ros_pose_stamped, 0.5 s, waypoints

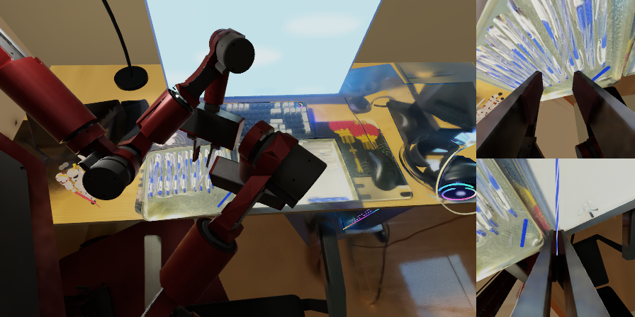R 409 5 67, 7 6 -100, 66 -75 0, 1. L 353 156 72, -38 -29 -88, 62 -78 -1, 34. Camera 274 -154 614, 27 43 -86, 88 -47 4
right_pose: {position: {x: 0.4094, y: 0.0048, z: 0.0672}, orientation: {x: -0.935, y: -0.352, z: -0.042, w: 0.014}}
right_gripper: {position: 0.0014}
left_pose: {position: {x: 0.3534, y: 0.1557, z: 0.0723}, orientation: {x: 0.915, y: 0.321, z: -0.234, w: 0.078}}
left_gripper: {position: 0.0341}

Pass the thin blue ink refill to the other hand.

right_pose: {position: {x: 0.3820, y: 0.0122, z: 0.0723}, orientation: {x: -0.910, y: -0.412, z: -0.047, w: 0.023}}
right_gripper: {position: 0.0000}
left_pose: {position: {x: 0.3533, y: 0.1556, z: 0.0723}, orientation: {x: 0.915, y: 0.321, z: -0.234, w: 0.078}}
